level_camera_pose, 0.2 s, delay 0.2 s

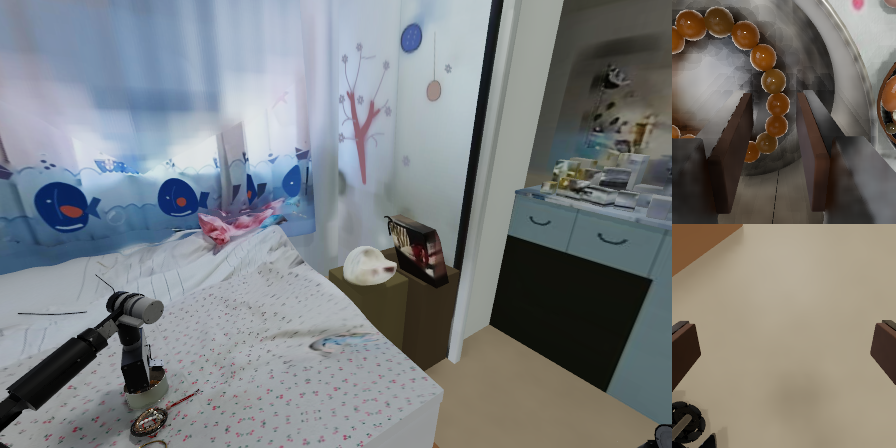R 472 697 352, 0 96 28, 100 1 -2, 74. L -517 706 597, 0 100 0, 53 0 -85, 19. Base. Camera 747, 0 33 94, 100 0 0
R618674338500596528600501498074 L371677399500600500553500415019 B500500500

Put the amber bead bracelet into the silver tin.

L371672399500600500553500415025
